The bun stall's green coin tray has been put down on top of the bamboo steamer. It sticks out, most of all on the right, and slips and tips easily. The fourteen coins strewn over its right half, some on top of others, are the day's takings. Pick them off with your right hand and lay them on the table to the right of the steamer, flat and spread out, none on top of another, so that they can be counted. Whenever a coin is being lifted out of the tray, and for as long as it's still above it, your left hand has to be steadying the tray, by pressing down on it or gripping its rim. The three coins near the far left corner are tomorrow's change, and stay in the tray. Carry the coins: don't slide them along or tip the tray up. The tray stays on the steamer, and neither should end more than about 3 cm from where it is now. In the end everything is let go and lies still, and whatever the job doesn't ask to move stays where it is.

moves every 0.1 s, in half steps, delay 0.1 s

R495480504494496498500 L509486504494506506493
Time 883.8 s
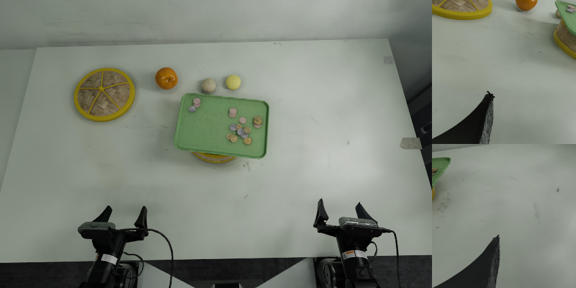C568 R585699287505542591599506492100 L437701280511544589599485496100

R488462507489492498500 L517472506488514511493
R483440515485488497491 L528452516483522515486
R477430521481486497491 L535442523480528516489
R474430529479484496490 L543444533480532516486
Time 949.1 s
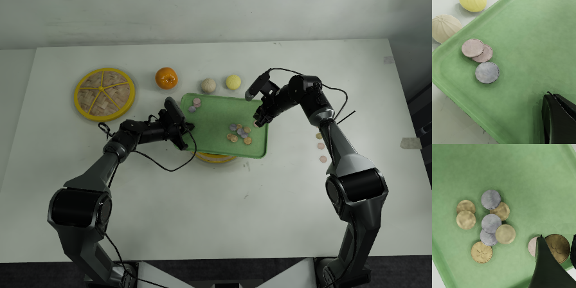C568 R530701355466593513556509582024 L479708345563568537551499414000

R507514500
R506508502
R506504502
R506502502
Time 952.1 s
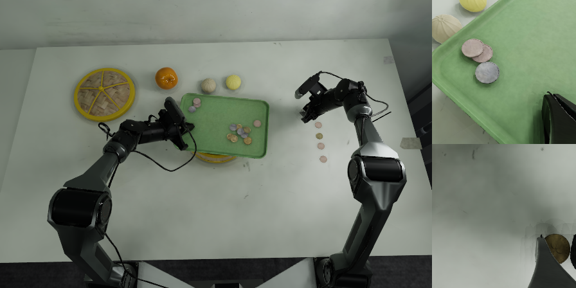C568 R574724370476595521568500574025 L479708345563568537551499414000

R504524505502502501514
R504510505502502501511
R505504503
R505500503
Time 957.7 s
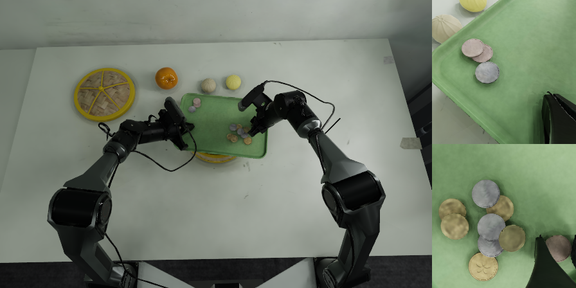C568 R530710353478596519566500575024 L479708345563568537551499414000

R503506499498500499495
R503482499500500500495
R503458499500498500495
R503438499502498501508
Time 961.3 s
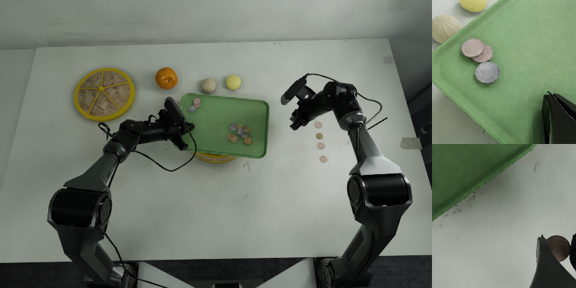C568 R563710357480596518564499577023 L479708345563568537551499414000

R563558512
R557558511501496503500
R542558508
R527558506
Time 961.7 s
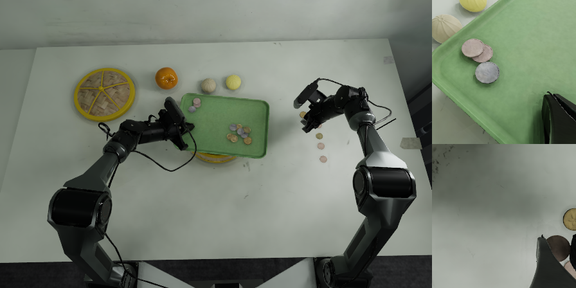C568 R573719359479596518563499578023 L479708345563568537551499414000

R512550503
R504544500
R502528501498502503514
R500516500498502503511
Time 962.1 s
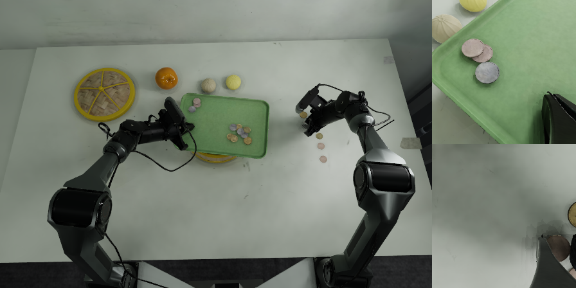C568 R575726359479596518562499578029 L479708345563568537551499414000

R501508498
R502504501
R500504500
R502504501
R499470497
R498438496
R474404488502492504500
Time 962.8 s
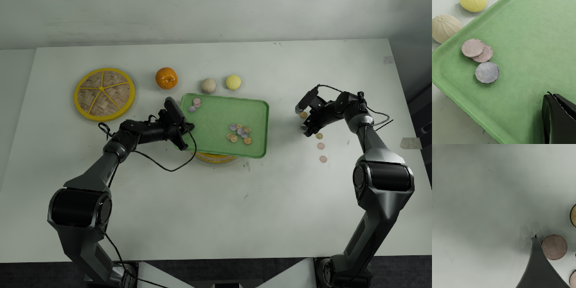C568 R574724359478596518562500578034 L479708345563568537551499414000

R452382479502484504500
R430394472505478503500
R415410466503474502500
R416432465502474504500
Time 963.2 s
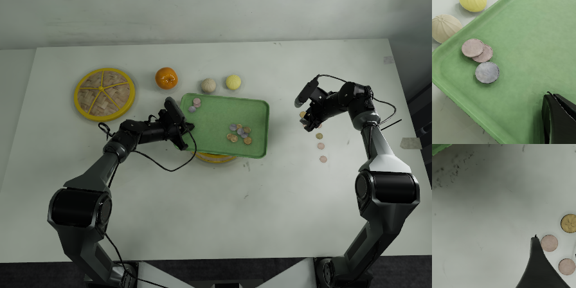C568 R565707356475595518554498584034 L479708345563568537551499414000

R419444467502476504500
R421454468502476504500
R418460469504476505500
R415468466504476505500
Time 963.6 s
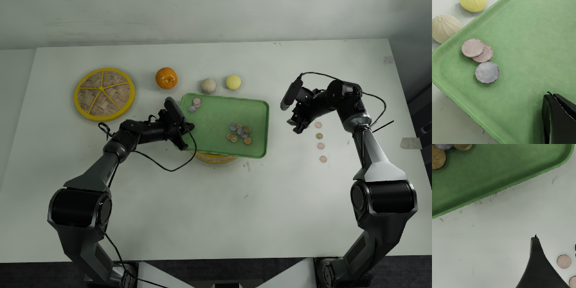C568 R553700352473595517544496590034 L479708345563568537551499414000

R413474465504476505500
R412484462504476505505
R410488463504476505505
R410488466504478505500
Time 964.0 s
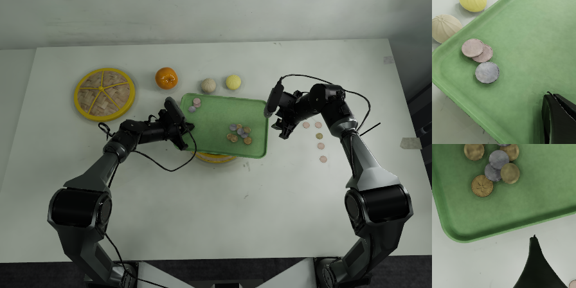C568 R539697346470594515531495595039 L479708345563568537551499414000

R411488469504478505500
R412488467504478505500
R415488469506480506500
R439488480504486505500
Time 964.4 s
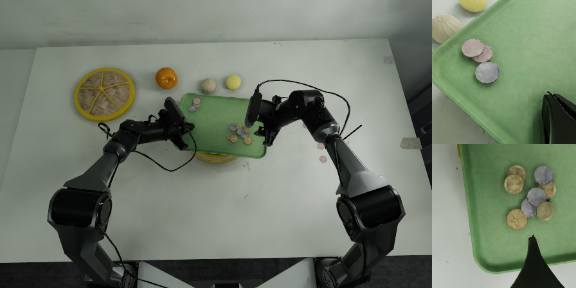C568 R525697341467593513519493598039 L479708345563568537551499414000

R446492484504488505500
R450496485504488505500
R457496489504490505500
R462506492502492504500
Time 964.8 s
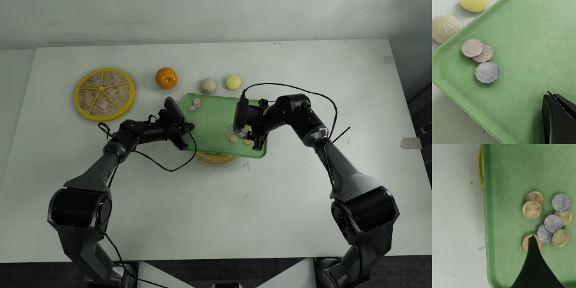C568 R517696338465593513513491599039 L479708345563568537551499414000

R472516496500494504500
R476520496
R479522496
R484518495
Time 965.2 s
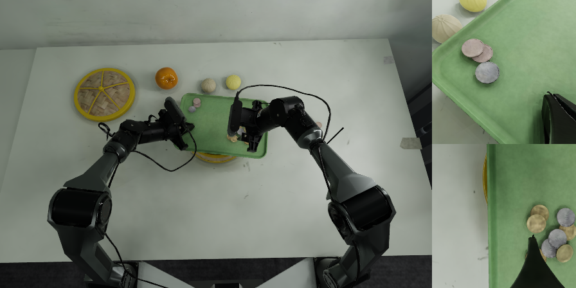C568 R514698338464592514512490599039 L479708345563568537551499414000

R486518496
R488520497
R488522497
R488522497
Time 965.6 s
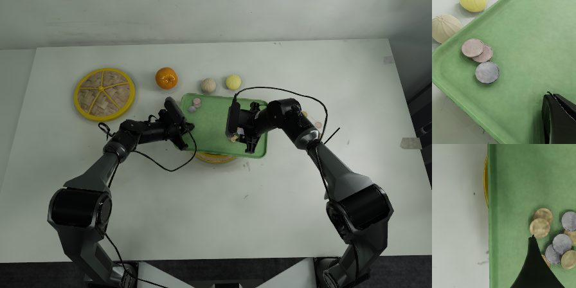C568 R513700338464592514512490599039 L479708345563568537551499414000

R491516496
R491510496
R492508495
R492506495
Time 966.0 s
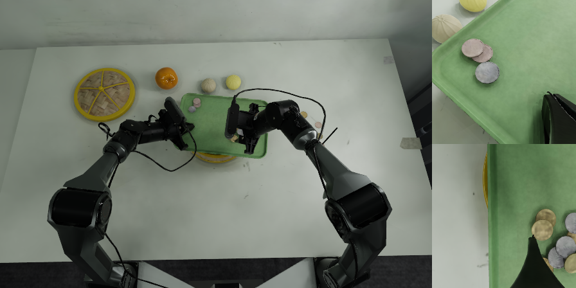C568 R513701338464592514511490599039 L479708345563568537551499414000

R492506495
R492506495
R493506496
R493506496
R493504496
R495504497
R495504497
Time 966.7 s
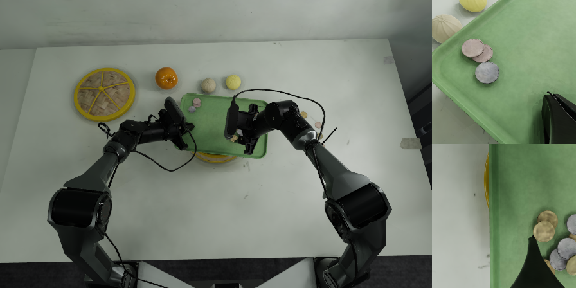C568 R512702338463592513511490599039 L479708345563568537551499414000

R495504497
R497504498
R497504498
R497504498
R497502498
R497502498
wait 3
R490514501
R483528504
R485534505
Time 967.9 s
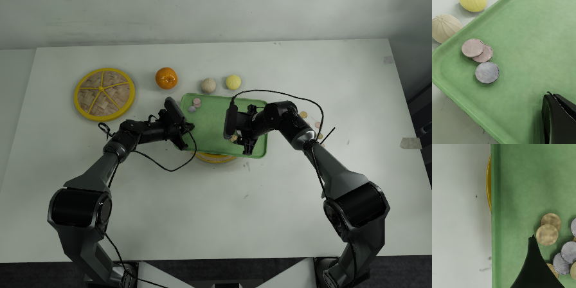C568 R511704338463592512511491599039 L479708345563568537551499414000

R491536503
R496528502
R499522502
R499512502500500500495
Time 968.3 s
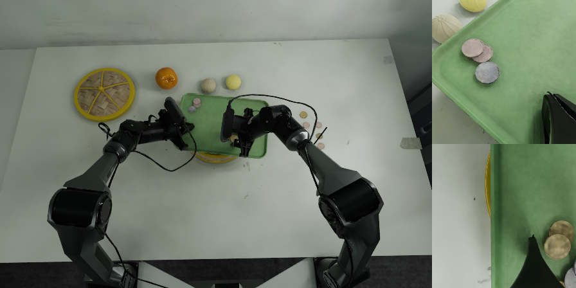C568 R510709338463592512511491599039 L479708345563568537551499414000

R500508500500500500495
R500506500501500498495
R502506501501500498495
R503506499501500498495
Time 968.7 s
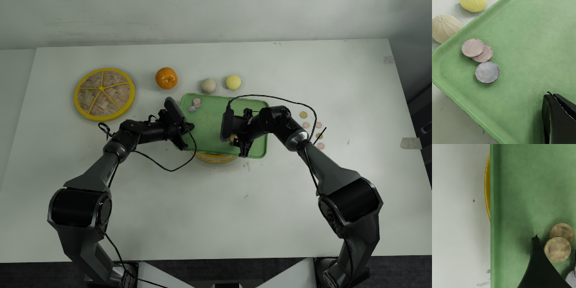C568 R509709338462592513511491599031 L479708345563568537551499414000

R504506500499500497495
R504506500499500497495
R504504500498500499495
R504504500498500499495
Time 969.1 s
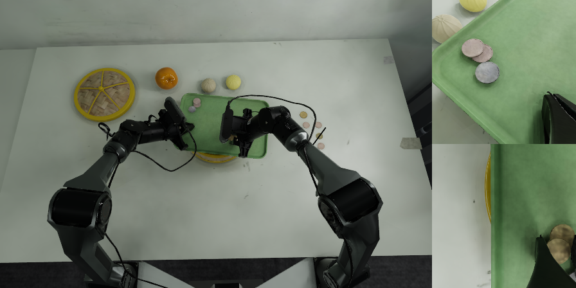C568 R509709338462592513511491599024 L479708345563568537551499414000

R504504500499500497495
R504480500501500498495
R504456500503500499495
R504438500503500499495
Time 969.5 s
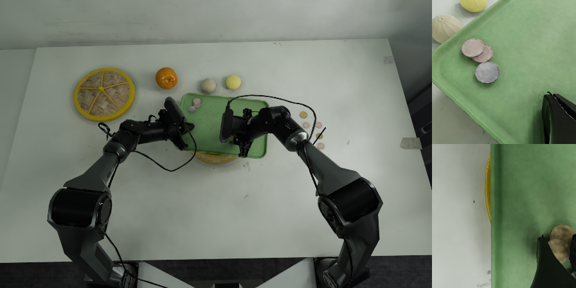C568 R509708338462592513511491599022 L479708345563568537551499414000

R503424502504500500508
R504446500
R507474500501500498500
R507496500
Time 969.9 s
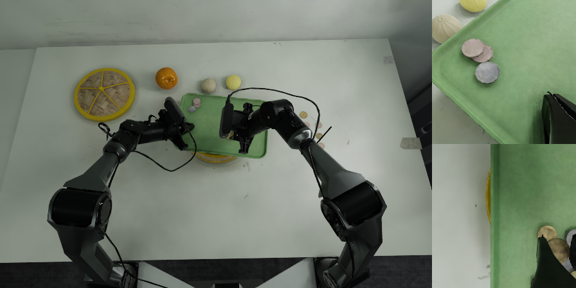C568 R509701338462591513510490599022 L479708345563568537551499414000

R508504498499502497500
R509510501
R509510501
R508504503
